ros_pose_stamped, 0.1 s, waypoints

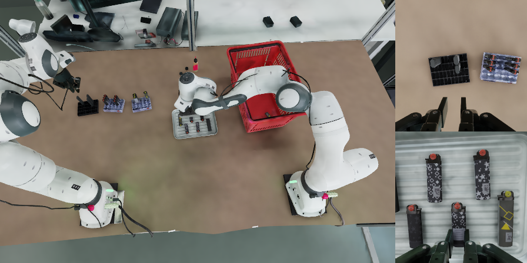R 450 41 17, 0 0 -100, -8 100 0, 19. L 522 644 213, 0 0 -100, 2 -100 0, 22. Camera -175 15 1166, 41 -1 -91, -5 -100 -1
right_pose: {position: {x: 0.4501, y: 0.0407, z: 0.0166}, orientation: {x: 0.042, y: -0.999, z: -0.002, w: 0.001}}
right_gripper: {position: 0.0191}
left_pose: {position: {x: 0.5221, y: 0.6437, z: 0.2130}, orientation: {x: 1.000, y: 0.012, z: -0.001, w: 0.001}}
left_gripper: {position: 0.0219}

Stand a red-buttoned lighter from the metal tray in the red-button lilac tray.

right_pose: {position: {x: 0.4489, y: 0.0532, z: 0.0616}, orientation: {x: 0.034, y: -0.999, z: -0.002, w: -0.001}}
right_gripper: {position: 0.0003}
left_pose: {position: {x: 0.4967, y: 0.5537, z: 0.2459}, orientation: {x: 0.994, y: -0.091, z: 0.044, w: 0.032}}
left_gripper: {position: 0.0456}
